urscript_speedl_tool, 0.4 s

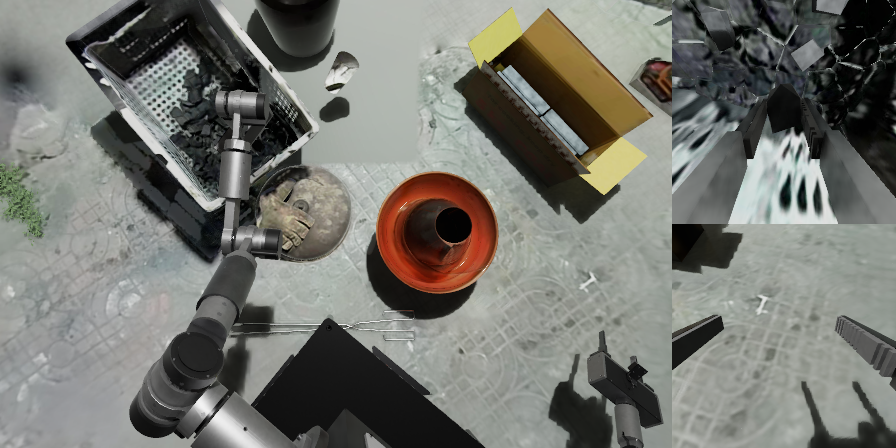R 729 1043 -199, 45 69 56, 77 1 -63, 92. L -217 1075 346, 2 100 4, 58 -5 81, 27. Base. Camera 1238, 0 99 12, 100 0 0

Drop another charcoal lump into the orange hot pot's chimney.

speedl(in_tool([0.000, 0.000, 0.000, 0.00, 0.00, 0.00]), a=5) # right
rq_move(0) # right
speedl(in_tool([-0.001, 0.002, -0.264, 0.00, 0.00, 0.15]), a=5) # left
rq_move(255) # left
set_base([0.000, 0.000, 0.000])
